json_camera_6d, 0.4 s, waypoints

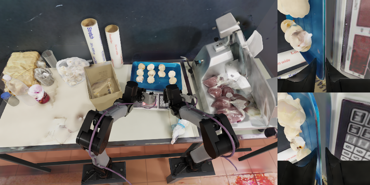R 164 -10 1000, 10 -39 92, -3 92 39, 14. L -14 -28 1005, 40 -36 84, -4 91 41, 14. Camera 939, -1 -55 -84
{"right": {"position": [0.164, -0.010, 1.000], "rotation": [0.994, 0.064, -0.083, -0.026, 0.919, 0.393], "gripper": 0.014}, "left": {"position": [-0.014, -0.028, 1.005], "rotation": [0.916, 0.196, -0.351, -0.039, 0.912, 0.408], "gripper": 0.014}}

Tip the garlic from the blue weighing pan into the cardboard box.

{"right": {"position": [0.164, -0.012, 0.999], "rotation": [0.995, 0.061, -0.079, -0.025, 0.917, 0.398], "gripper": 0.011}, "left": {"position": [-0.015, -0.023, 1.010], "rotation": [0.915, 0.198, -0.352, -0.048, 0.919, 0.391], "gripper": 0.011}}
